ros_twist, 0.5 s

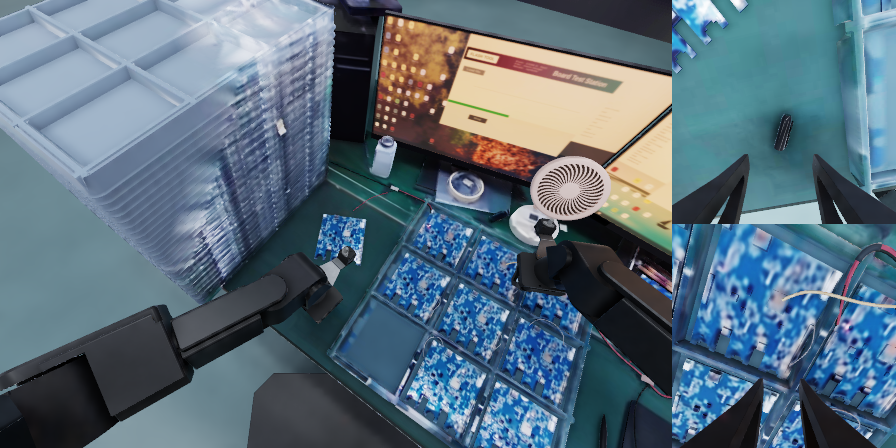R 436 -370 73, 15 -2 -99, -16 -99 0, 28. L 402 60 56, 10 -11 -99, -73 -69 1, 49. Base. Camera 216 25 677, 51 0 -86, 1 -100 0

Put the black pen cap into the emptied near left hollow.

right_twist: {linear: {x: 0.000, y: -0.002, z: 0.000}, angular: {x: 0.00, y: 0.00, z: 0.00}}
right_gripper: {position: 0.029}
left_twist: {linear: {x: 0.003, y: 0.005, z: -0.023}, angular: {x: 0.00, y: -0.02, z: -0.01}}
left_gripper: {position: 0.050}
cmd_vel: {linear: {x: 0.000, y: 0.000}, angular: {z: 0.000}}
